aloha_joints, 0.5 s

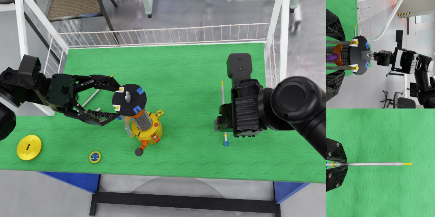R joints -53 -56 67 -96 -131 52 -53, 444 -206 75, 18 17 -97, 12 -98 -15, 6. L joints -28 43 -38 -94 36 9 -65, 442 36 217, -4 -96 -26, -100 5 0, 57. Camera 160 -200 874, 38 19 -91, 10 -98 -16
[-0.481, 0.756, -0.664, -1.644, 0.622, 0.156, -1.141, 0.61, -0.921, -0.976, 1.170, -1.679, -2.281, 0.915, -0.934, 0.07]

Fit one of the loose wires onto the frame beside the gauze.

[-0.481, 0.756, -0.664, -1.644, 0.622, 0.156, -1.141, 0.17, -0.710, -1.121, 1.080, -1.931, -1.992, 0.589, -0.554, 0.00]
